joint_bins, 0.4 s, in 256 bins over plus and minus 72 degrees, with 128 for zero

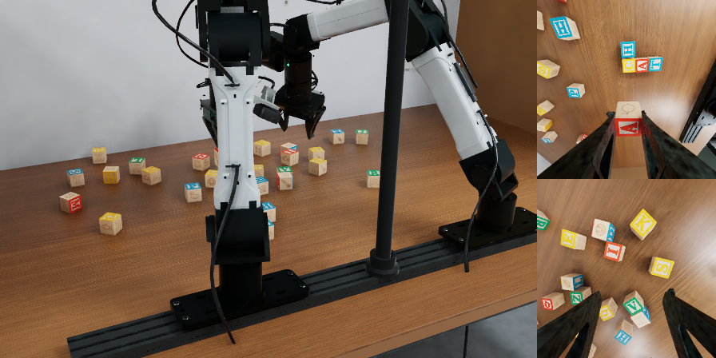R joints 25 126 107 -60 16 78, 446 -88 105, 28 -17 -94, -80 -59 -14, 61. L joints -19 96 81 -77 0 73, 273 153 152, -5 2 -100, -100 4 5, 29. Camera -704 541 548, 83 -40 -39, -44 -90 0

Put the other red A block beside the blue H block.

121 143 144 127 132 135 152 103 142 145 126 128 106 46
